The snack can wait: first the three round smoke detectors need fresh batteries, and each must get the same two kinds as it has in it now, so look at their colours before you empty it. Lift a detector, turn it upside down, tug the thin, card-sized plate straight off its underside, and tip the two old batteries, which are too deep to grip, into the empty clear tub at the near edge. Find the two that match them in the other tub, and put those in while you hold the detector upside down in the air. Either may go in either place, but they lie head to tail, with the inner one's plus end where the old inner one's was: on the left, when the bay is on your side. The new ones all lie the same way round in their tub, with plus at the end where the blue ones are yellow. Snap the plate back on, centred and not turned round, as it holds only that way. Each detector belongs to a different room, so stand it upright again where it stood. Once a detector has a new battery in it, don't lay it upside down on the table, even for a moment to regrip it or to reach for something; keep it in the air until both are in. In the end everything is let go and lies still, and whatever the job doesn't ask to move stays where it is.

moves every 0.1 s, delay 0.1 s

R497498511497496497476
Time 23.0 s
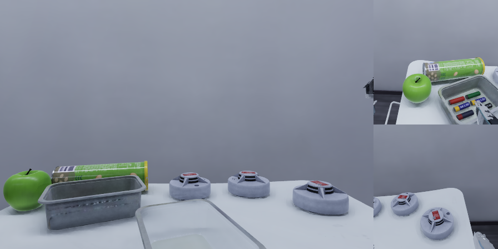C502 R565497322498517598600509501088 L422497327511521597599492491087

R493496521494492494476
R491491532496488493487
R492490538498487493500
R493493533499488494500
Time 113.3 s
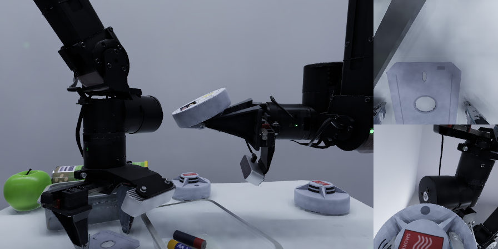C502 R505504346401498512488521403044 L468548332499600498447498415068

L495498501
L497498501
L499498500
hold
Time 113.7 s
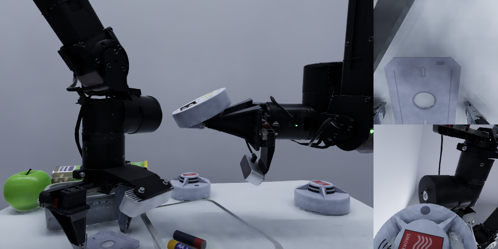C502 R505504346401498512488521403044 L467548332498600498448497415068

hold
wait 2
R503505491497504493490 L500489501
R505510481494509487490 L500478501
R506518470490514479490 L499462501501499500460
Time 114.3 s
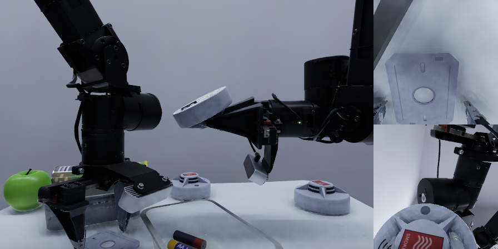C502 R506504344401503516485519403044 L467545333498600499448498415068

R508526464487518473490 L498452501500498500460
R510529459485519470490 L489460514503486501465
R513531456483521468490 L480473526505475501484
R514531455482522467490 L467487540508462501494
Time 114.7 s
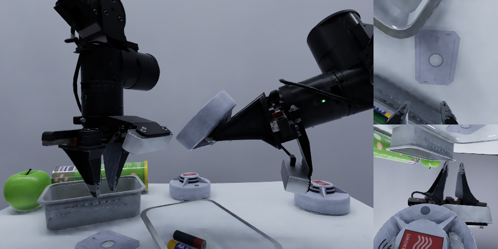C502 R508509332411533533469513406044 L467531335499600501452500412025

R516531455482523467490 L463492547510456500500
R515528462480521468490 L462499547512455500500
R515524469479519469490 L462505543512457499500
R509514485479512471490 L476513526507473499500
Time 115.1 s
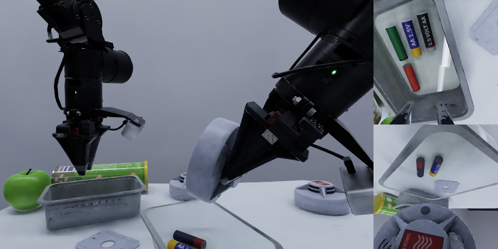C502 R511519313448576540450511414044 L451527353493599513509514401019

R505508495478507472490 L490518514504487499500
R503505499477503473490 L501514504502496499500
R503504497475502473490 L501507502
R504505496474501473490 L501502502
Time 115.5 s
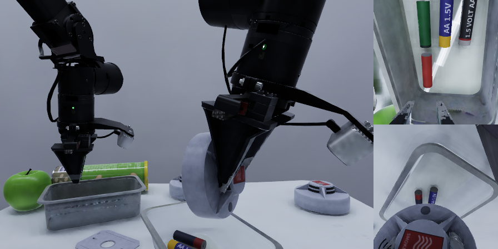C502 R510520313480596519446506416044 L446532358491598516527518406019

R505503495475501473490 L501502501
R507502493478501476490 L501502501
R508501493482501480490 L501501501
R509501492488501487490
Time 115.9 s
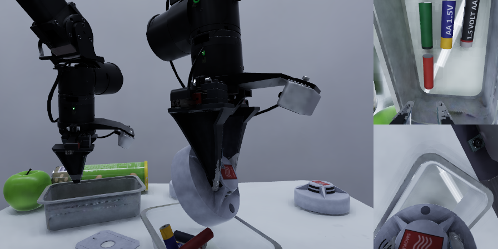C502 R508520315508599493447498415044 L447532358491598517527519406019

R508501492494501493490
R507500493496501496490
R505501495497501497490
R505501495497501497490
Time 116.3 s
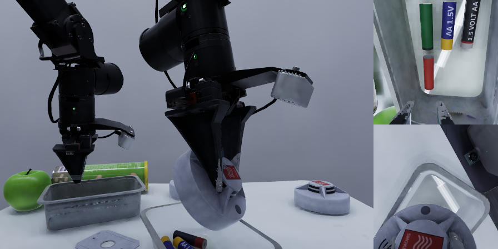C502 R509521314514598487447496416044 L447532358491598517527519406019

R505501495497501497490
R504500496
R502500498
hold
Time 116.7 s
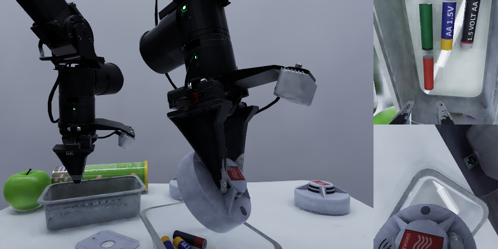C502 R510521313516598485446496416044 L447532358491598517527519406019

hold
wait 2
R501499499505500506490 L500508502
R502499498510500512490 L499515503
R501495499520500522490 L498526506
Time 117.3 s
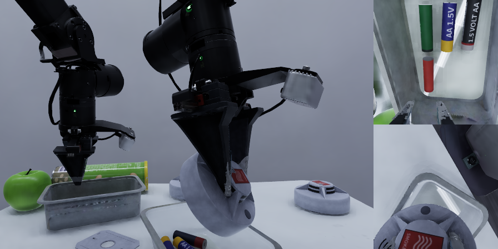C502 R511521312513598487446496416044 L447534358491598517527519406019

R498494501527500530490 L498531508500501500500
R496493503531500534490 L498526508
R494492505532499535490 L499518506
R490487515530495536490 L500511505
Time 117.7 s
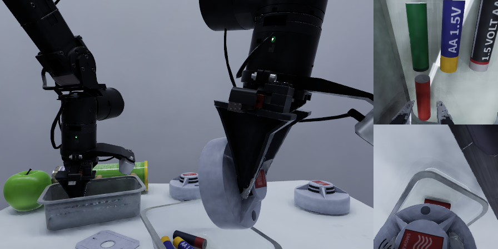C502 R515520308480596519445504417044 L446545360490598516528518406019

R487482525528492537490 L499508503
R482476539525486537490 L499504502
R479472546522480535490
R477468550523475536490
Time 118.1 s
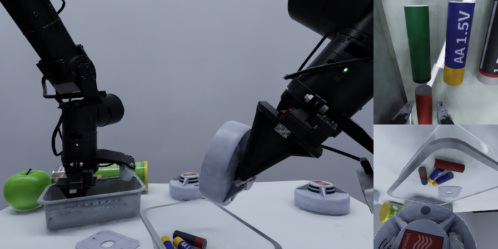C502 R514518317441571539449505414044 L446547361490598517527519406019

R479467549524473537490
R480464548526473538490
R481461548527474538490
R486465536524478531490 L500500500500500500480
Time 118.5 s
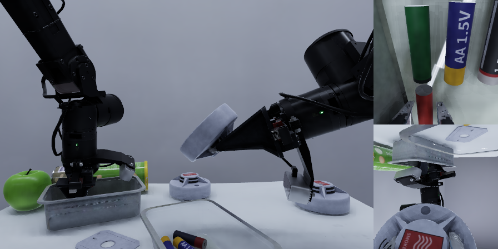C502 R508512337408528528472506404044 L446547361491598517527519406019

R491470525520482525490 L500500500500500500480
R495479510513489514490 L500500500500500500487
R499486500508495506490 L500500500500500500487
R500491497505498502490 L500500500500500500487
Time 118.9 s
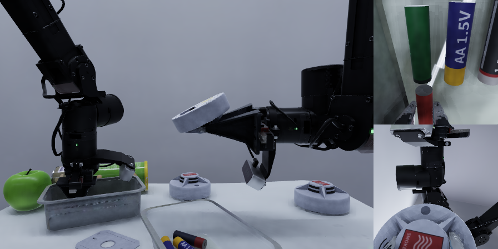C502 R506506347401500513487518402044 L446547361491598517527519406013

R500494498504500501490
R500495499504500501490
R500495499504500501490
R500496499503500501490
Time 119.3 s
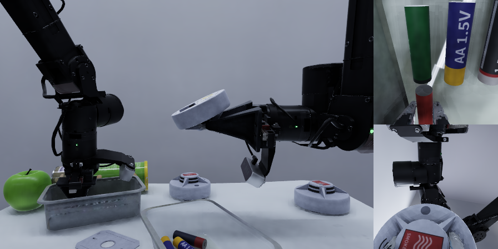C502 R506505346401498512488519403044 L446547361491598517527519406013

R500498499
hold
hold
hold
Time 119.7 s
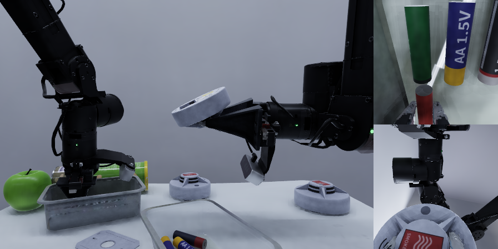C502 R506504346401498512488521403044 L446547361491598517527519406013

L501490499
L501480498
L502463497
L503452498
